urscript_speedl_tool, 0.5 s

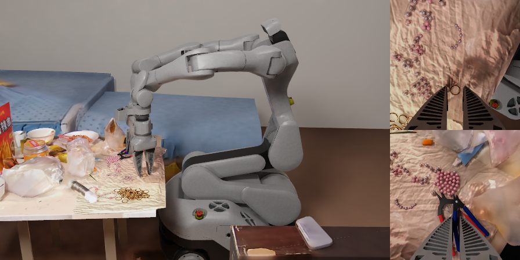R -309 789 1874, -18 98 -11, -55 0 84, 13. L -214 792 1644, 0 100 0, 86 0 52, 35. Base. Camera 809, 0 34 94, 100 0 0

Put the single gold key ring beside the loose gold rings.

speedl(in_tool([0.002, -0.002, 0.000, 0.01, 0.00, 0.00]), a=5) # right
rq_move(241) # right
speedl(in_tool([0.001, 0.000, 0.004, 0.01, 0.00, 0.01]), a=5) # left
rq_move(200) # left
set_base([0.000, 0.000, 0.000])
